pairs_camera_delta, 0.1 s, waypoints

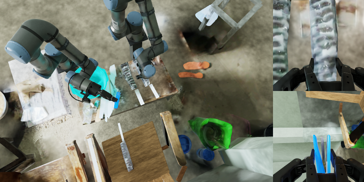R -122 55 1127, 89 46 -2, -8 21 97, 36. L 56 -120 1489, -9 1 100, 93 -35 9, 51. Camera 1427, 0 -25 -97

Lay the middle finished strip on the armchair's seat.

R: position x=+0 y=+0 z=+0 rotation rx=+0.3 ry=-0.1 rz=+0.3 grip=-1 | L: position x=+0 y=+0 z=+0 rotation rx=+0.1 ry=-0.1 rz=-0.1 grip=-40
